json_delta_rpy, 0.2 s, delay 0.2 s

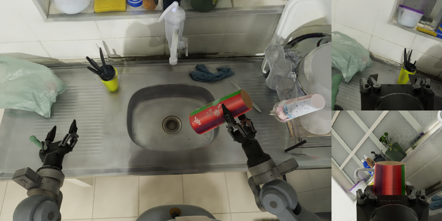R 412 -154 283, 93 35 11, 33 -67 -66, 73. L 395 381 214, 94 3 -33, 14 -94 32, 75. Camera 100 56 955, 41 -1 -91, -4 -100 0

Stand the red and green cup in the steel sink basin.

{"right": {"position": {"x": 5.7, "y": 6.0, "z": -5.6}, "rotation": {"roll": 2.9, "pitch": 1.9, "yaw": -0.6}, "grip": 0.61}, "left": {"position": {"x": 6.2, "y": -26.0, "z": 0.3}, "rotation": {"roll": -4.9, "pitch": 0.2, "yaw": -0.4}, "grip": 0.81}}
